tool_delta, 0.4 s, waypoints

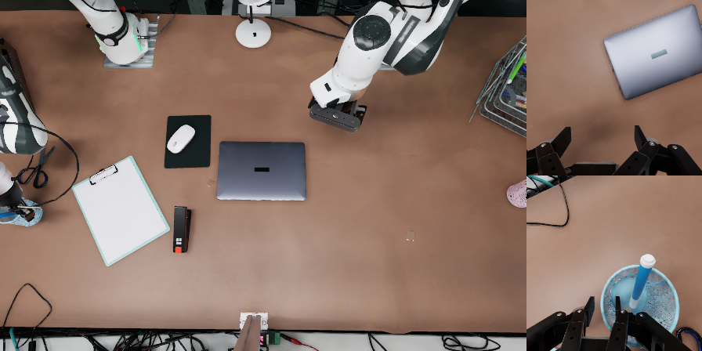R -737 961 189, -17 94 -29, -84 1 54, 34. L 200 815 437, 0 100 0, -93 0 36, 88. Camera 1039, 0 95 31, 100 0 0

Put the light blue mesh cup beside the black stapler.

R507500500499504500467 L500500500500500500501
